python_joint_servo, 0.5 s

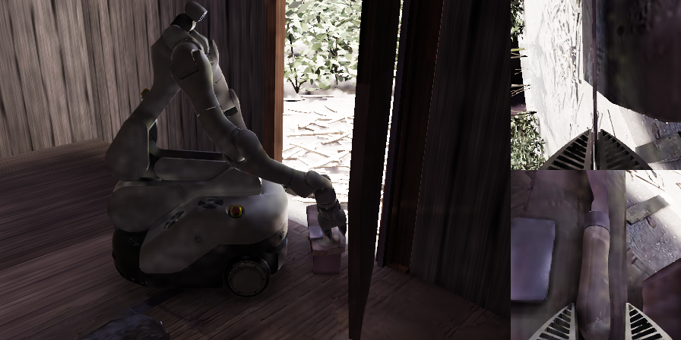R joints -24 -28 -50 -59 -13 3 40, 534 -53 37, 27 54 -80, 95 -4 30, 44. L joints 32 45 81 -69 8 28 38, 537 327 39, 91 4 -41, -42 6 -91, 4. Base. Camera 199 -1720 914, 1 94 -34, 100 -1 0
right.servo_j([-0.414, -0.494, -0.880, -1.031, -0.230, 0.057, 0.698])
right.gripper.move(0.044)
left.servo_j([0.564, 0.782, 1.419, -1.213, 0.141, 0.496, 0.670])
left.gripper.move(0.004)
base.move(0.000, 0.000, 0.000)

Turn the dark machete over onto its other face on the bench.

right.servo_j([-0.413, -0.493, -0.881, -1.032, -0.227, 0.060, 0.702])
right.gripper.move(0.047)
left.servo_j([0.567, 0.782, 1.416, -1.211, 0.144, 0.489, 0.671])
left.gripper.move(0.000)
base.move(0.000, 0.000, -0.001)
